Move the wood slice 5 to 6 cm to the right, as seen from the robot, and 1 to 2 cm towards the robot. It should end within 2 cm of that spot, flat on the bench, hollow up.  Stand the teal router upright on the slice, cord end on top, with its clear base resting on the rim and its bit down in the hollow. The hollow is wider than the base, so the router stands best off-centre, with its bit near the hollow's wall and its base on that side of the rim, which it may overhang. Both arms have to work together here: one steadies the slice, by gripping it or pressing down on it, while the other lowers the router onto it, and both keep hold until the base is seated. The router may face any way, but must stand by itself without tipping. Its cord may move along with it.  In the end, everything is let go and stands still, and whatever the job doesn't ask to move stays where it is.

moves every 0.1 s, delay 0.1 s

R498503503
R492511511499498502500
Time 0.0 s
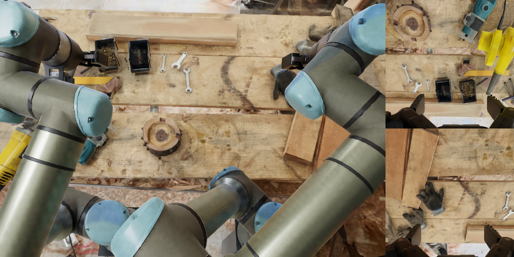C563 R575644371505587549400503505088 L428646374501588547400501501088

R482524522498495503500
R470539532497492505500
R455552538496491506500
R439563539494489507500
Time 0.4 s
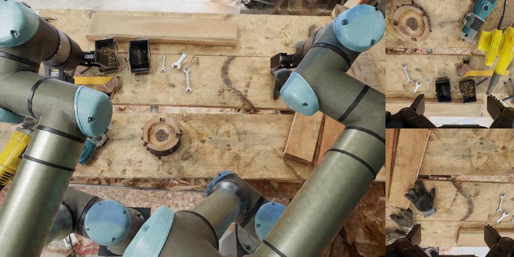C563 R568653379498588547400499498088 L428646374501588547400501501088

R422572535493488507500
R407579526492487506500
R397584512492487505500
R392584497491487504500
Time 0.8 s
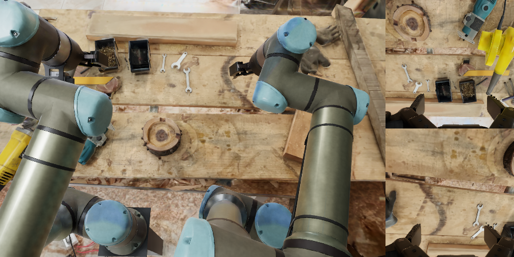C563 R539679391484591537402490484088 L428646374501588547400501501088

R394582481491488503500
R401576468492489502500
R414568459493490501500
R431556458494491500500
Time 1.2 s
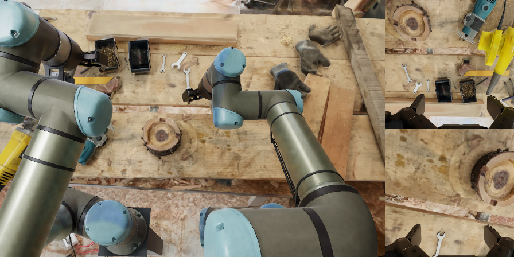C563 R502708384476594525406484471088 L428646374501588547400501501088

R449542464495493500500
R470526476497496500500
R487512489
R497503497
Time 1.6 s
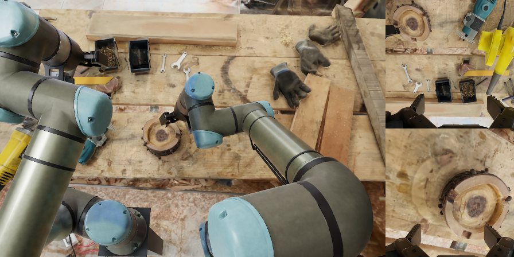C563 R485722372474595518408482464088 L428646374501588547400501501088

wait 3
L499504502
L497516506500503501500
L494534511499506502500
L489552515499509504500
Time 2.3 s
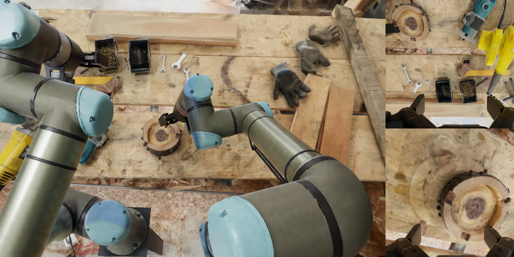C563 R485722372474595517408482464088 L427649375502588547400500503088

L484567515499511505500
L478578511499513505500
L474586504499514505500
L471590495499514505500
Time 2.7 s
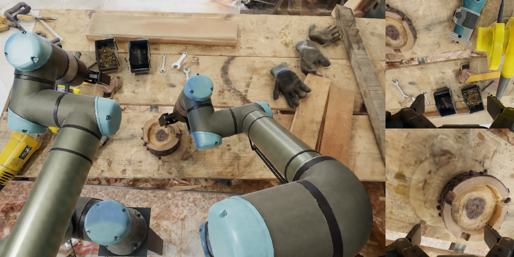C563 R485722372474595517408482464088 L421673380503589546402495517088

L470589484500515506500
L471584475501515505500
L474576467501514505500
L479566464501512504500
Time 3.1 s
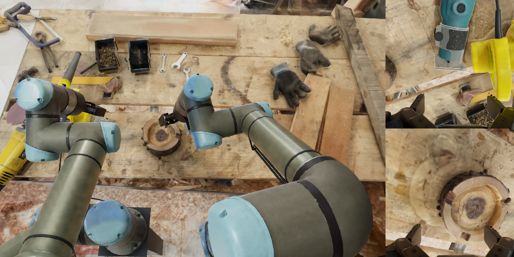C563 R485722372474595517408482464088 L411704374506589545407488535088

L485552465501510504500
L490538471502508503500
L494523481501505502500
L497510491
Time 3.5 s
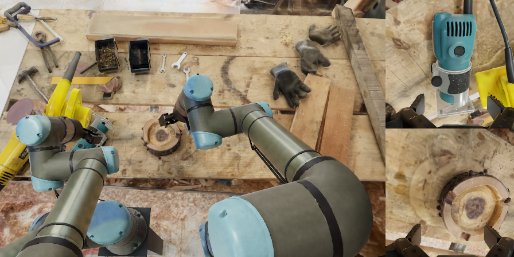C563 R485722372474595517408482464088 L406722362507589546413483546088

L499503498
hold
hold
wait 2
R500504500500500500460 L500506501
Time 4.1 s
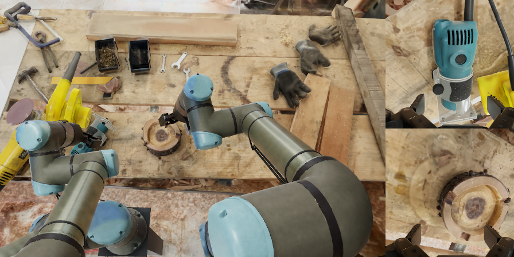C563 R485722372474595517408482464088 L405723361507589546413483547088

R500509500500500500460 L499512502
R500513500501500500460 L499517503
R499513499500500500477 L499516503
R499511499500500500493 L499514502
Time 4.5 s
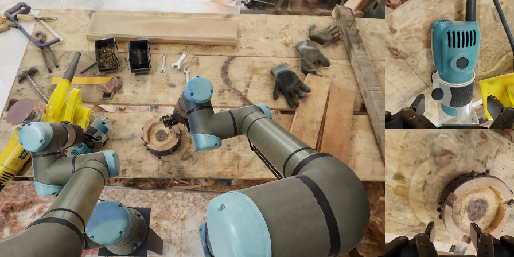C563 R485725371474595518408482464050 L405727362507589546413483547088

R499509500 L499513502
R500509500 L499513502
R500508500 L499512502
R500508500 L499511502
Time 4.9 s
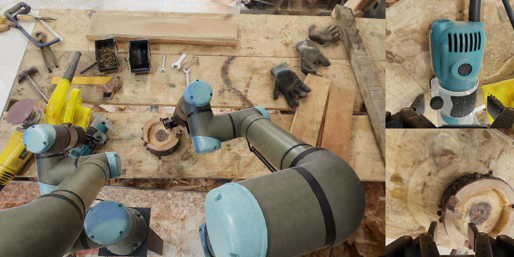C563 R485728371474595518408482464047 L405732363507589546413483547088

R500506500 L499510502
R500506500 L500509501
R500505500 L500508501
R500505501 L500507501
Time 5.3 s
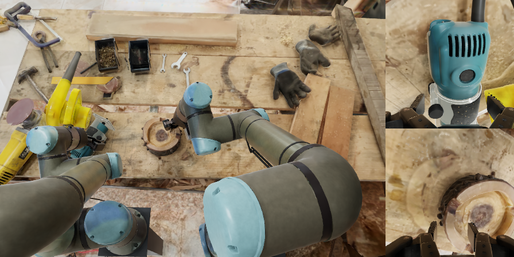C563 R485730371474595518408482464047 L404736363507589546413483547088

R500504500 L499506501
R500505500 L500506501500500498500
R500506500 L500505501
R500506501 L500505501499500497500
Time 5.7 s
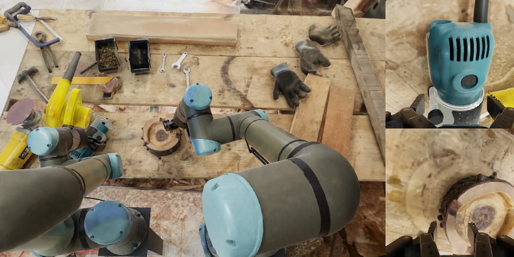C563 R485732371474595518408482464047 L404738363508589546413484547088

R500505501 L500503501499500498500
R500504500 L500504501498500497500
R500504500 L500504501
R500504500 L500503501499500498500
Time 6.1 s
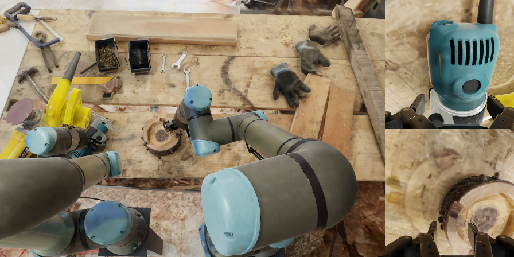C563 R485733371474595518408482464047 L405740364511589544413487547088

R500504501 L500503501499500498500
R500504500 L500502501
R500503500 L500503501499500498500
R500503500 L500502500
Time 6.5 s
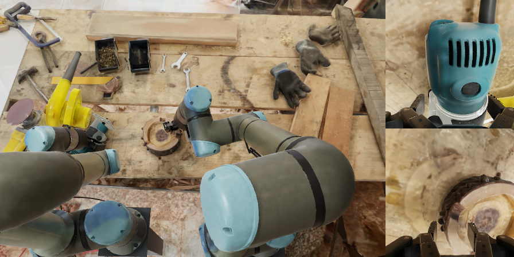C563 R485735371474595518408482464047 L405741364513589543412490547088

R500503500 L500502501499500498500
R500504500 L500502501
R500504500 L500503501499500498500
R500504501 L500503501499500498500
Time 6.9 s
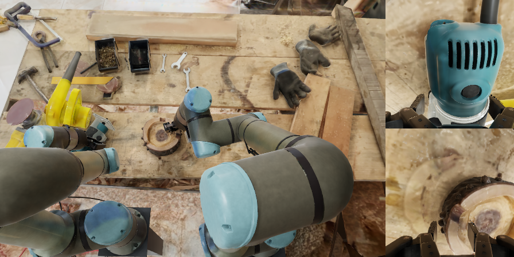C563 R485736371474595518408482464047 L405742364515589542412492547088

R500503501 L499502501
R500503500 L500502501499500498500
hold
hold
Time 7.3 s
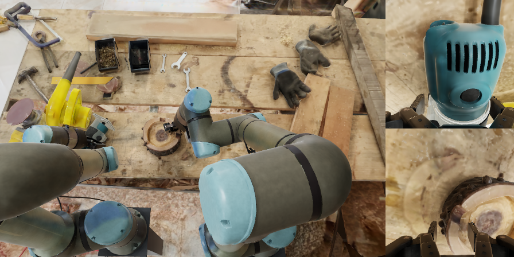C563 R485736371474595518408482464047 L405742364517589542412495547088

R500500501500500500460 L499500500500500500460
R500500501500500500460 L499500500500500501460
R500500501500500500460 L499500500500500500460
R500500500500500500471 L500500500500500500460
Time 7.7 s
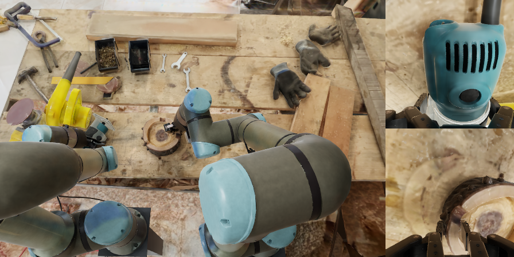C563 R485737371474595518408482464026 L405742364517589541412495547081

R500500500500500500478 L500500500500500500460
R500500500500500500478 L500500500500500500460
R500500500500500500478
hold
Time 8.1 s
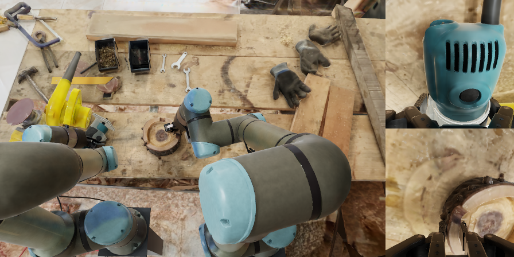C563 R485737371474595518408482464022 L405742364517589541412495547081

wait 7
R500498500 L502494499
R500497500 L503489498
R500495500 L504483497
R499494501 L503485498
R504495500 L504484499499500500490
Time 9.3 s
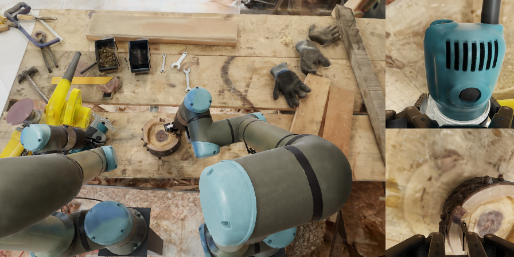C563 R485736371475595517408482464022 L406739363517590541412496547081

R509496499 L504484500498499500490
R514496497 L505482500497498500490
R511496497 L504485500
R510498497 L504484500496498500490
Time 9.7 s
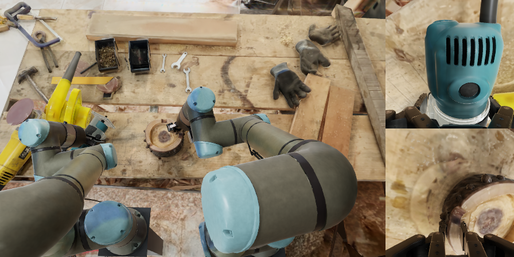C563 R488735370475595517408482464022 L407734362517591538411497546081

R510499498 L504484500495497500490
R512499497 L504481501493497500490
R511499497 L504485500495497500490
R509499498 L504484501495497499490
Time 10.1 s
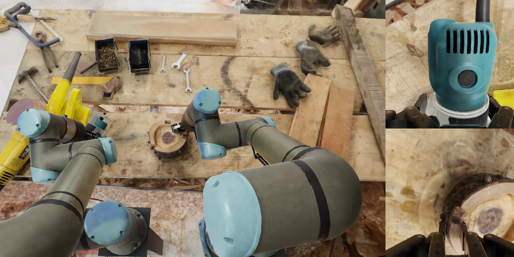C563 R492735369475595517408482464022 L409729361516593532410501543081

R508499498 L505484501494497499490
R508499498 L504481502493497499490
R507499498 L504484502495497500490
R507499499 L504484501495497500490
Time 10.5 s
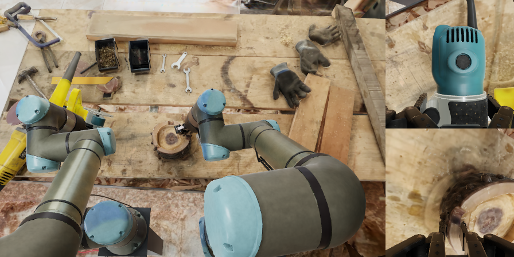C563 R494735368475595517408482464022 L410724361516596524408506539081

R506499499 L505484502495497500490
R506500498 L505481502494497499490
R504500498 L504485502495497499490
R504500499 L504484503495497500490
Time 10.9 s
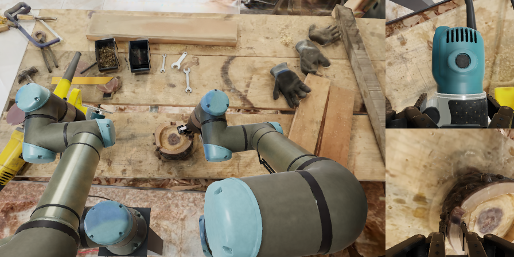C563 R497735368475595517408482464022 L412719361516597518407509535081

R504500500 L505485503494497500490
R504501500 L505483503494497500490
R503501499 L505485502495497499490
R502501499 L504486502496497499490
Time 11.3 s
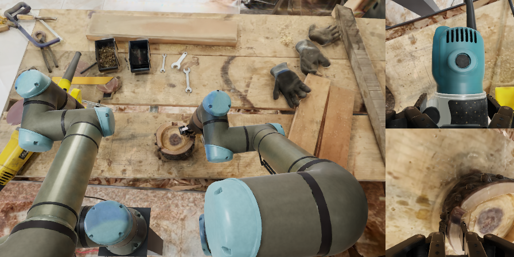C563 R498735367474595517408482464022 L413714361516598511406512531081

L504488503496498500490
R501500500 L504488503496498500490
R501501500 L504490503496499500490
L503490502497498499490
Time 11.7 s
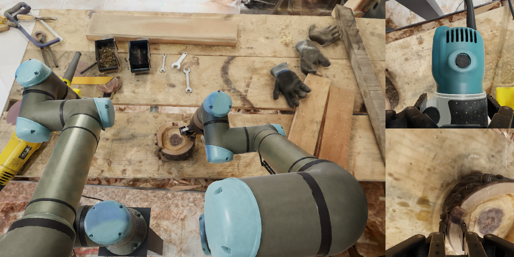C563 R498735367474595517408482464022 L415710362516598506405514527081

L503491502498499499490
R500501500 L502493502498499500490
L502494502498499500490
R500501500 L502494503
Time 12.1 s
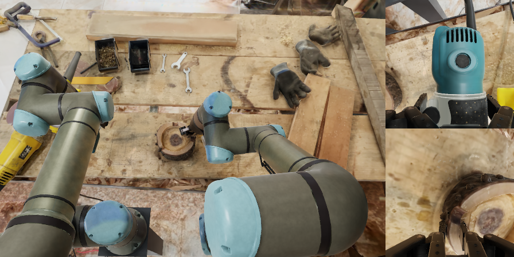C563 R498736367474595518408482464022 L415708362517598503405516525081

R500501500 L502493502499499500490
L502494502499499500490
L502495502
R500501500 L502495502498499500490
